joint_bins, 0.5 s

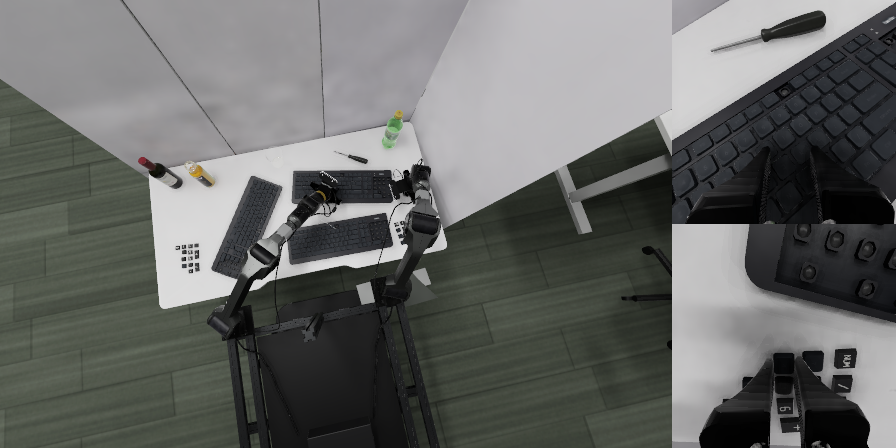R joints -23 125 -85 -4 55 -114, 376 -471 17, -3 0 -100, 100 7 -3, 15. L joints -48 149 -124 4 25 -1, 457 -166 25, 46 -48 -75, -72 -70 0, 31. Camera 49 -102 1230, 20 -4 -98, -19 -98 0

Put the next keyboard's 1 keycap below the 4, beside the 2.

128 128 128 128 127 127 77 128 128 128 128 128 128 81
